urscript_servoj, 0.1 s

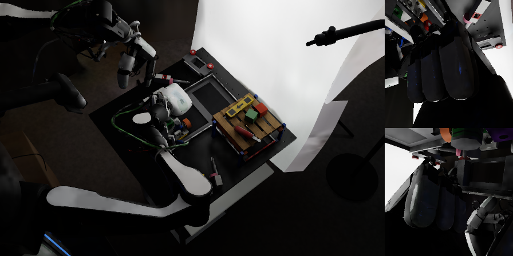R joints -22 -83 49 -92 -55 69, 408 69 93, 3 86 -50, -99 8 7, 74, tips 33 120 72, 36 21 80, 23 74 6, 39 72 -7, 54 70 -20. L joints -5 -52 58 14 64 9, 372 135 163, -34 -80 -50, 78 5 -62, 86, tips 30 -129 77, 33 -18 81, 19 -74 13, 34 -73 -1, 48 -73 -14. Camera 27 -540 1142, 33 39 -86, 76 -65 0
servoj([-0.3859, -1.4457, 0.8504, -1.6099, -0.9655, 1.2097]) # right
rq_move(55) # right
set_thumb([0.033, 0.120, 0.072]) # right
set_index([0.036, 0.021, 0.080]) # right
set_middle([0.023, 0.074, 0.006]) # right
set_ring([0.039, 0.072, -0.007]) # right
set_little([0.054, 0.070, -0.020]) # right
servoj([-0.0894, -0.9126, 1.0087, 0.2428, 1.1142, 0.1530]) # left
rq_move(24) # left
set_thumb([0.030, -0.129, 0.077]) # left
set_index([0.033, -0.018, 0.081]) # left
set_middle([0.019, -0.074, 0.013]) # left
set_ring([0.034, -0.073, -0.001]) # left
set_little([0.048, -0.073, -0.014]) # left

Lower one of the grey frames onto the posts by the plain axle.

servoj([-0.3886, -1.4427, 0.8493, -1.6033, -0.9599, 1.2115]) # right
rq_move(122) # right
rq_move(10) # left
